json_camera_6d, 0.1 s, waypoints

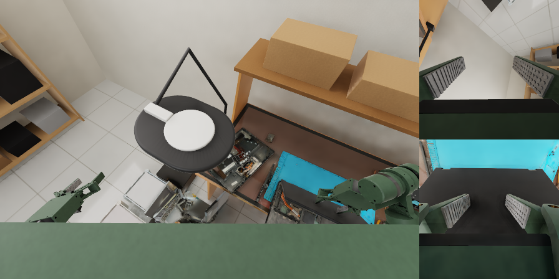R 455 254 698, 3 50 86, 88 39 -26, 69. L -436 140 670, 1 -40 92, -96 26 12, 85. Base. Camera 866, 1 -56 -83
{"right": {"position": [0.455, 0.254, 0.698], "rotation": [0.471, -0.770, 0.431, 0.881, 0.393, -0.261], "gripper": 0.069}, "left": {"position": [-0.436, 0.140, 0.670], "rotation": [0.288, 0.878, 0.382, -0.958, 0.261, 0.122], "gripper": 0.085}, "base": [0.000, 0.000, 0.000]}

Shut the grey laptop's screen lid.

{"right": {"position": [0.452, 0.266, 0.705], "rotation": [0.471, -0.768, 0.434, 0.882, 0.393, -0.260], "gripper": 0.070}, "left": {"position": [-0.436, 0.139, 0.670], "rotation": [0.289, 0.877, 0.383, -0.957, 0.262, 0.123], "gripper": 0.085}, "base": [0.000, 0.000, -0.001]}
